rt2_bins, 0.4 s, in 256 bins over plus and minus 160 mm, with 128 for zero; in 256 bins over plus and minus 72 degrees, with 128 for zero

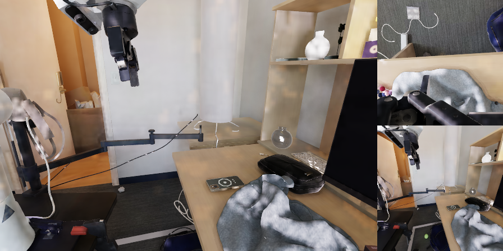R 328 99 431, 14 -22 -97, 0 97 -22, 88. Camera 437 -367 471, 6 95 -30, 100 -6 0

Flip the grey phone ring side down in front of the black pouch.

0 192 110 118 96 133 160 0
